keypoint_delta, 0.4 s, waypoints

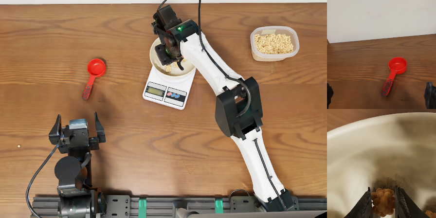R 10 842 477, -14 95 28, 89 0 45, 20. L -245 727 217, -17 13 98, 97 17 15, 90. Camera 905, -1 95 32, 100 1 0

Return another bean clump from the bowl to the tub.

R499480499506500504498500500 L494499511469507489547521507
